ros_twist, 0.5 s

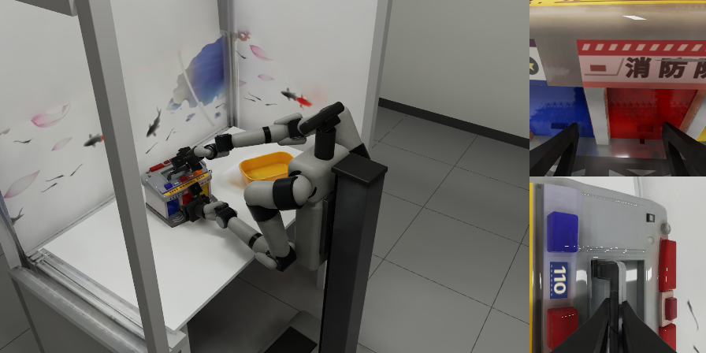R 648 81 175, 62 40 -68, 76 -7 64, 9. L 591 95 45, 97 -5 -25, -5 -100 0, 68. Base. Camera -670 1103 1264, 53 -63 -56, -76 -65 0

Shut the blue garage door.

right_twist: {linear: {x: 0.011, y: 0.012, z: 0.024}, angular: {x: -0.01, y: 0.03, z: 0.00}}
right_gripper: {position: 0.000}
left_twist: {linear: {x: -0.023, y: 0.008, z: 0.011}, angular: {x: 0.02, y: -0.02, z: -0.16}}
left_gripper: {position: 0.090}
cmd_vel: {linear: {x: 0.000, y: 0.000}, angular: {z: -0.003}}
